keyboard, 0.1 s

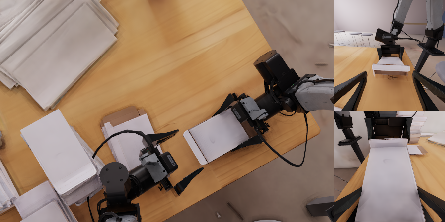R 140 1245 208, -81 32 -50, -52 2 86, 87. L 40 1186 153, 84 13 53, 54 -3 -84, 97. Camera 1264, 0 98 20, 100 0 0

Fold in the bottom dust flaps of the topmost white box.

R> x2 L> a4 w4 q1 j2
